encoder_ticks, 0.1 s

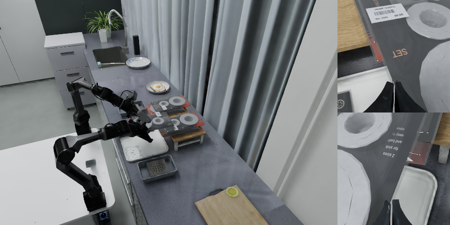R joints 9 70 -60 30 39 -21, 329 -178 192, 67 41 -62, 37 -91 -20, 0. L joints -55 92 -85 36 44 -58, 334 -30 197, 73 -34 -60, -34 -93 11, 0. Camera 84 -1063 977, 31 75 -59, 92 -38 0
2147,2849,1362,2392,2496,1815,0,1425,3097,1084,2458,2545,1388,0

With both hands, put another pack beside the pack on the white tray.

2174,2795,1423,2345,2482,1880,0,1368,3071,1142,2530,2567,1305,0
